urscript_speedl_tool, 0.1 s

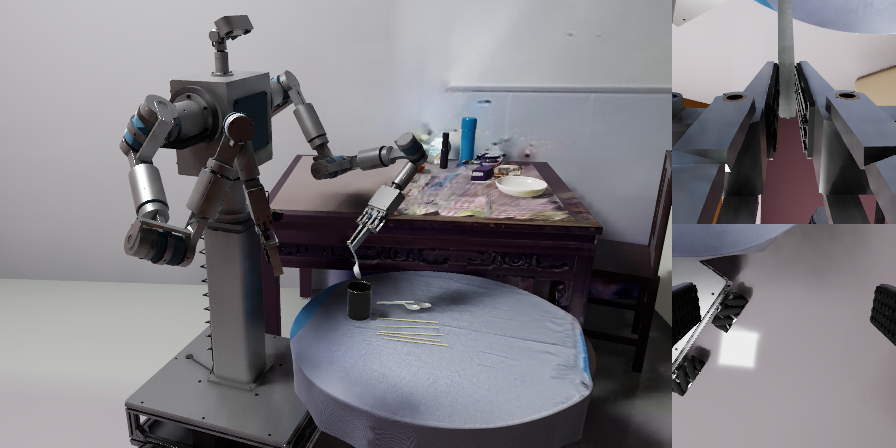R -145 609 1347, 22 97 -4, 26 -10 -96, 93. L 55 700 1742, -60 63 -49, 64 0 -77, 9. Camera 960, 0 34 94, 100 0 0

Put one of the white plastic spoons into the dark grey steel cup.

speedl(in_tool([0.000, 0.000, 0.000, 0.00, 0.00, 0.00]), a=5) # right
rq_move(2) # right
speedl(in_tool([0.109, 0.028, 0.098, 0.05, -0.04, 0.07]), a=5) # left
rq_move(255) # left
